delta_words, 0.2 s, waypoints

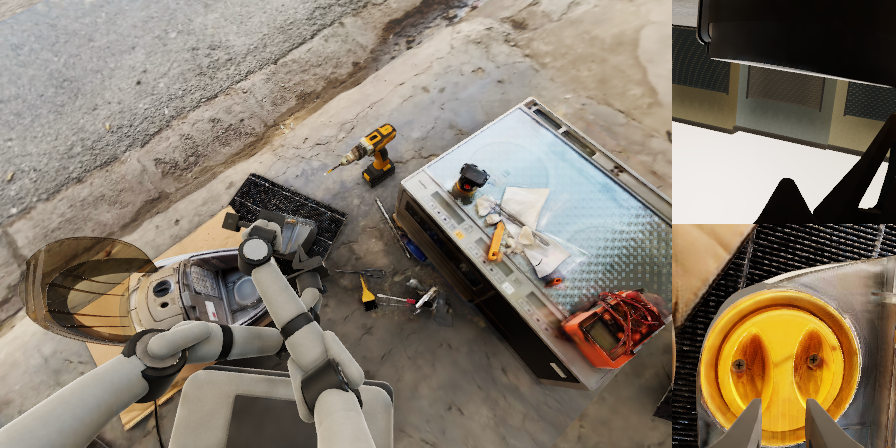R -253 787 309, -25 93 27, 27 -21 94, 16. L -163 775 260, -29 25 92, -94 11 -33, 0. Camera 935, -8 92 39, 100 9 0

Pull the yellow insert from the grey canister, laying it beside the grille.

R left 2 down 2 away 2 ccw 1 open 1 L left 3 up 1 away 2 ccw 1
